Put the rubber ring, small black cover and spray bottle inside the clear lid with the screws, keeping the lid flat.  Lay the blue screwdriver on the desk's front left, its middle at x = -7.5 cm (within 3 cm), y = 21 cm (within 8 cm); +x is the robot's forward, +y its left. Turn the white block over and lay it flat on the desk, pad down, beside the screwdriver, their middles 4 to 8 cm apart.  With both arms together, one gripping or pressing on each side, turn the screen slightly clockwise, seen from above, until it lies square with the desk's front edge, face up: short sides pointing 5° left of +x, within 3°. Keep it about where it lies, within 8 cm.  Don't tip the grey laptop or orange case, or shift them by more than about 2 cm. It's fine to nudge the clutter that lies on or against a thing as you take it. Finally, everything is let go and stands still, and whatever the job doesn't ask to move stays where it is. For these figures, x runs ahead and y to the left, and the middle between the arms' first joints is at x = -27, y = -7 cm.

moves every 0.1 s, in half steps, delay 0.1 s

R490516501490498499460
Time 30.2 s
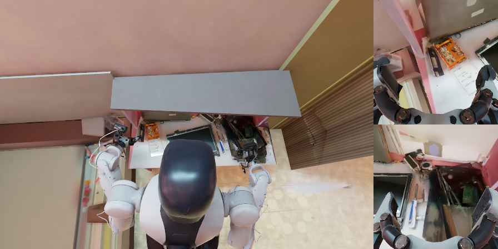C571 R584784321478526594597498524121e566768190 L414778333526555579594502467121e415770211

R480532502478496498460
R462550507464494495460
R453564510453492493460
R443570510449488494460
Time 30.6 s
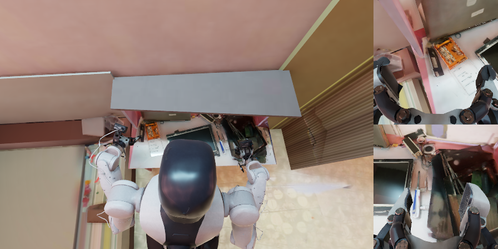C571 R580794321477547585597501525070e570769193 L414778333526555579594502467121e415770211

R441572512447488494475
R441572512447488494491
R443572514447488494500
R451564514453490493500
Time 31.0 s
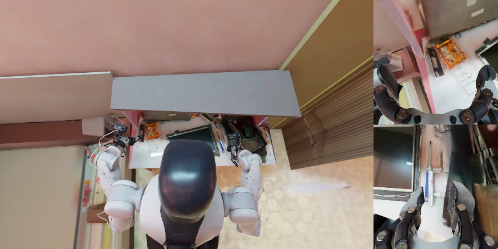C571 R568811322475578557595509530039e579774208 L414778333526555579594502467121e415770211

R457554515462490495500
R469538512472492496500e541494571
R479526510482496497500e550484552
R496514502492496497500
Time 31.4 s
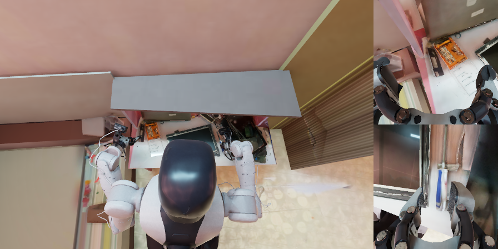C571 R560822324475591534594514532039e584776225 L414778333526555579594502467121e415770211

R498504500
hold
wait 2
R502522500498500500493
R504542500500500500493
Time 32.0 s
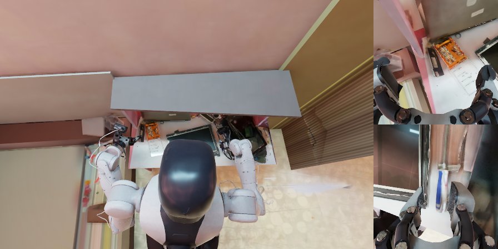C571 R560823324475592531593514533037e588775228 L414778333526555579594502467121e415770211

R504546498e518490497
R500542494e522488498
R504536494
R500532496
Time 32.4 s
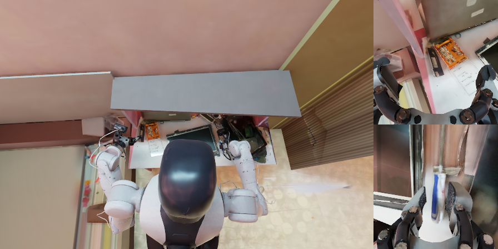C571 R561831325475591532593514533032e590774227 L414778333526555579594502467121e415770211

R500520498498500500468
R498508498498500500468
R498500500500500500479
R498500500500500500479
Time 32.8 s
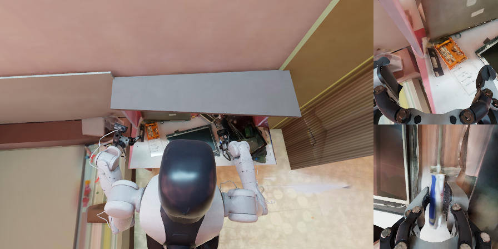C571 R561835324475592531594514532021e590774227 L414778333526555579594502467121e415770211

R498500500500500500479
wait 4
R500476498
R500452498
R472432496502492500490
R443426488502482500490e531482518
R404452481502472500490e528484526
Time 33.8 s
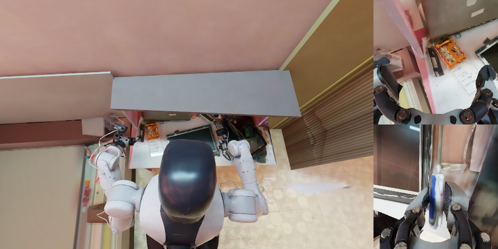C571 R556825323474592529592515536021e590773228 L414778333526555579594502467121e415770211

R390484472502464498490
R373498465500462500490
R371498470502464500490
R371496470502464502490e484506551
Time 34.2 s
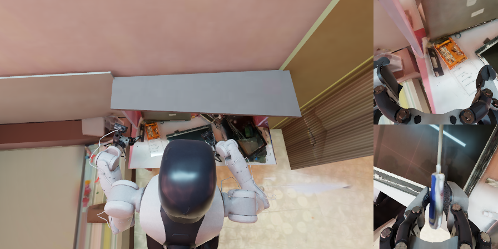C571 R533822317468592523581514557021e590773235 L414778333526555579594502467121e415770211

R371496468500462502490e482502559
R377498471502462500490
R375498471502464500490
R373498469500464500490e447508564
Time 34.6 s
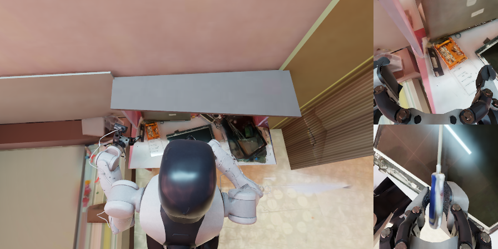C571 R507821310463592514563514576021e583775245 L414778333526555579594502467121e415770211

R373496469500464502490e445500572
R375498471502464500490
R373498469500464500490
R373498467500462500490
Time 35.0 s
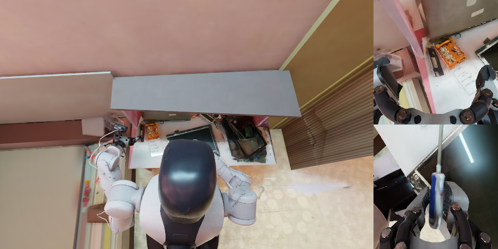C571 R481821303461592504541514590021e570776257 L414778333526555579594502467121e415770211

R375498471500464500490e419478566
R375498469500464500490e415468569
R378498475504464500490
R377500471502464500490
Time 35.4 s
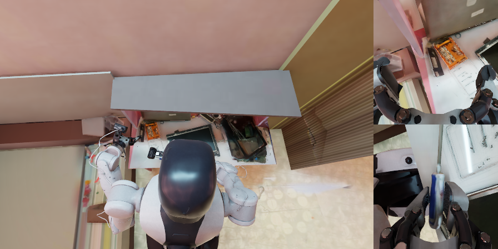C571 R455821296461592493516514598021e551772269 L414778333526555579594502467121e415770211

R375500469500466500490
R404526479500476500490e412454525
R433554489500486500490e435462515
R476562504502494496490
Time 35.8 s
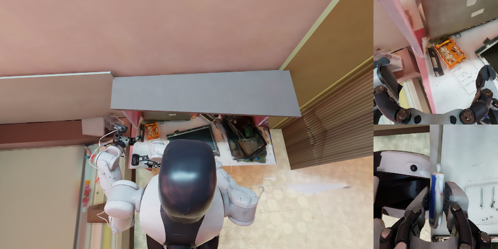C571 R432824290462591485495514599021e531765273 L414778333526555579594502467121e415770211

R490548501
R496536500
R498528498
R498514498
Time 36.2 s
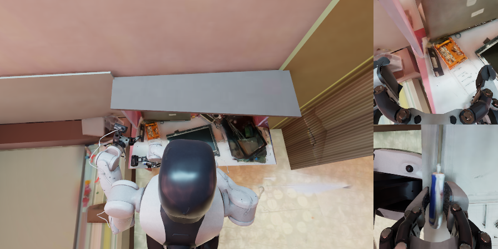C571 R430834290464592485493514599021e526763273 L414778333526555579594502467121e415770211

R500504498
hold
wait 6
R500502500500500500514
R500500500500500500514
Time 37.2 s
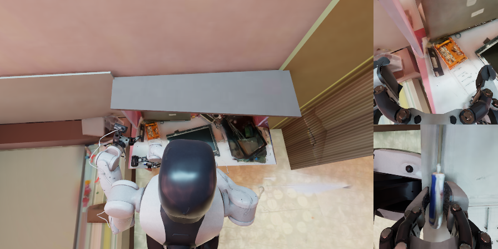C571 R430835290464592485493514599022e525763273 L414778333526555579594502467121e415770211

R500500500500500500512
hold
hold
hold
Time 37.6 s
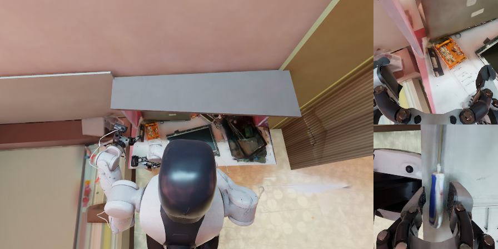C571 R430835290464592485493514599034e526763273 L414778333526555579594502467121e415770211

hold
R500476500
R500452500
R527434508502500498489
R557428516504498494489
R592458523505496490493
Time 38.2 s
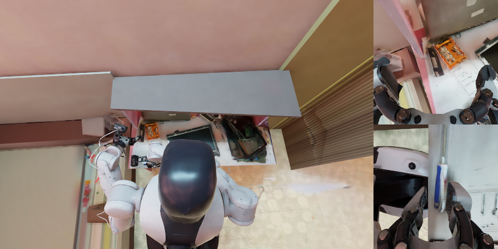C571 R434825290466593484493514599028e530763275 L414778333526555579594502467121e415770211

R612486528505494488500e592492543
R630504528507494483500e602484546
R633504534511492481500
R629502528507492483500
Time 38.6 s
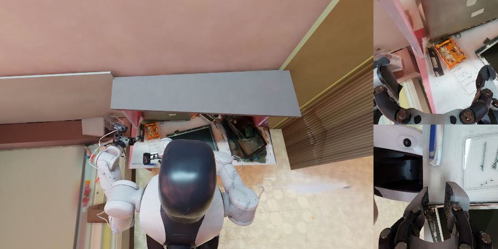C571 R458822295476596487490511599024e548762282 L414778333526555579594502467121e415770211

R628502526507494483500
R630502526507494483500e594464523
R628502524507494483500e594454523
R631502532509494483500
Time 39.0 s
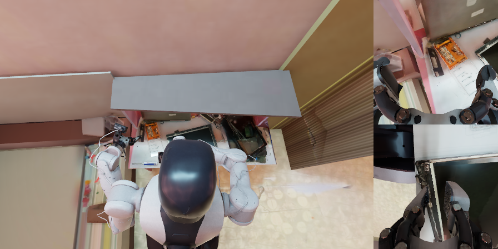C571 R484823299488599489486509599024e566759284 L414778333526555579594502467121e415770211

R628502526507494483500
R630502524507494483500
R630502524507494483500e580448496
R630502526505494482500e576444494
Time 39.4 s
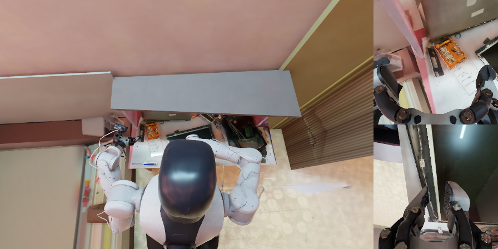C571 R510824304500600494482506598024e584752284 L414778333526555579594502467121e415770211

R630502528507494481500
R628502524507494483500
R630502522505494484500
R628502524505496484500e558448476
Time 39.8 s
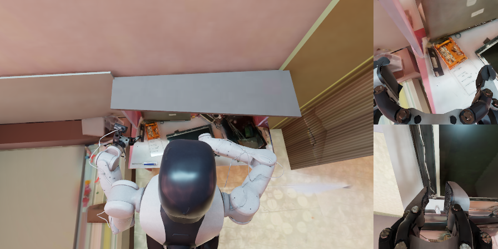C571 R537825310513599499478504597024e598743280 L414778333526555579594502467121e415770211

R628502524507496483500e554446476
R616498523507494483500
R600500517505496488500
R569500511503498492500
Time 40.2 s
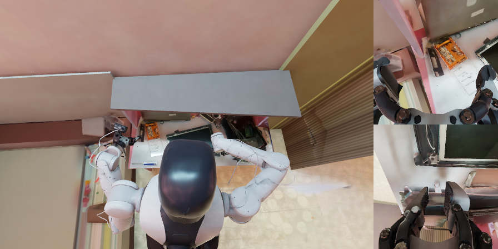C571 R561825314524597504474503596024e608734274 L414778333526555579594502467121e415770211

R551500506502500494500e514472497
R522500504e504476506
R513498507
R502498504
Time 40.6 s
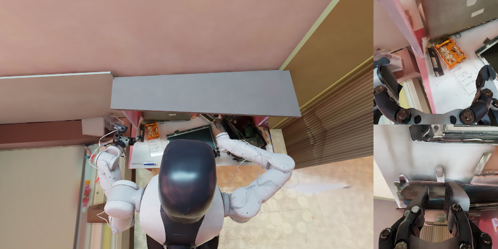C571 R570825315527596505473503596024e611731272 L414778333526555579594502467121e415770211

hold
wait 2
R500526502
R498550504
R500554498
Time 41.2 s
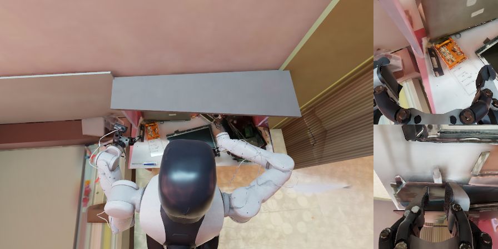C571 R570828317527596506473502596024e610731273 L414778333526555579594502467121e415770211

R498546496
R497532492e489502513
R497520488e493496513
R502508494500498498476
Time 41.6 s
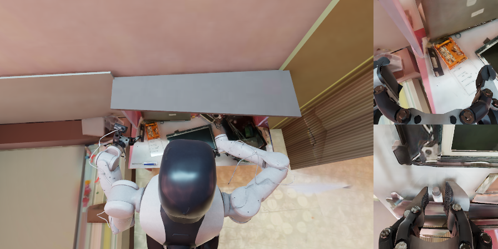C571 R569836316527596505474502596024e608734275 L414778333526555579594502467121e415770211

R502506494498500498476
R503506492498500498488
R502504494498500500488
R502504494498500500488
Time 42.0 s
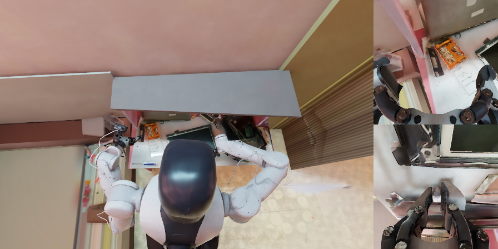C571 R569836316527596505473502596012e607734276 L414778333526555579594502467121e415770211

R502504494
R502504494
R502504494
R502504494
R502504494
R502504494
R502504494
R502504494
R502504494
R502504494
R502504494
R502504494
R502504494
R489500491
R475496488498500504490
R457490485493498519490
R447484488490500533490
R462460497498502524490
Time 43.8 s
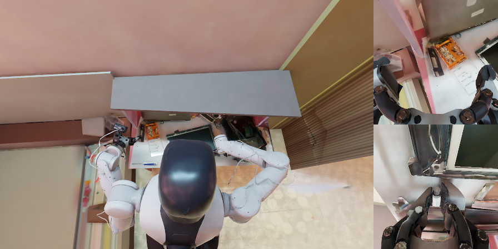C571 R563835313518598501473504596012e608733275 L414778333526555579594502467121e415770211

R476442502505502510490
R442436502507502508490
R406436503507504510490
R374460503507502512490
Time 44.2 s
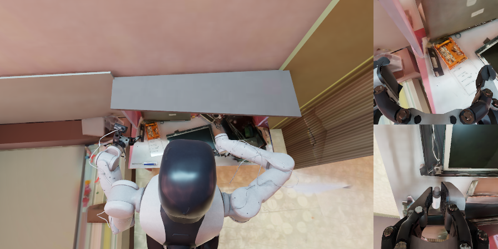C571 R554825311509600501476501597012e609731274 L414778333526555579594502467121e415770211

R362484504507500512490
R357496499505500512490
R359498499507502510490
R359498499507502510490
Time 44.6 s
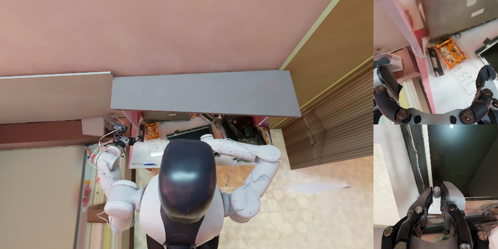C571 R527822311501600505479495598012e597735285 L414778333526555579594502467121e415770211

R357498497505500512490
R359496497505502512490
R359496497505502510490e394516534
R357496497505502510490e390510528
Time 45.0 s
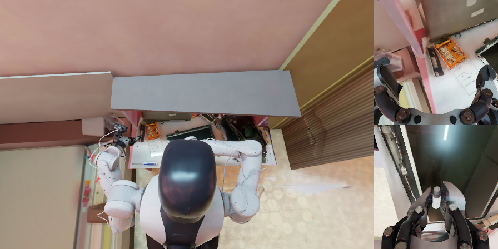C571 R498822311494599509481490598012e577741293 L414778333526555579594502467121e415770211

R359498499505502512490
R361498498505502512490
R359496497505504512490
R357494495505504512490
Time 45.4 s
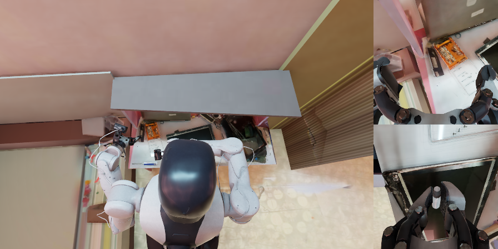C571 R470823310487598513484485598012e555744296 L414778333526555579594502467121e415770211

R361496494505504510490
R392518498505502508490
R422538498502502506490
R464544499
